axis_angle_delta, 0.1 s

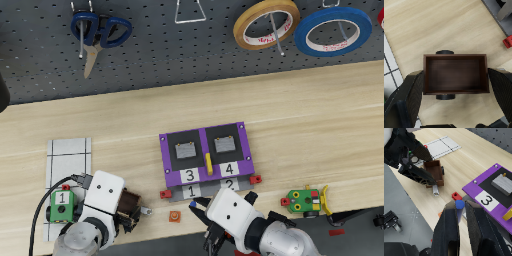R 224 36 107, 51 72 -47, 81 -58 -1, 9. L 258 171 32, 55 -25 -80, -42 -91 0, 65. Camera 107 55 787, 35 -3 -94, -10 -100 0

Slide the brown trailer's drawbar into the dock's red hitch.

right position: 0.0 0.0 0.0; rotation: 0.71 -0.21 -0.68 0.1; gripper: 0.0
left position: 0.3 0.0 0.6; rotation: -0.05 -0.08 1.00 12.1; gripper: 5.3
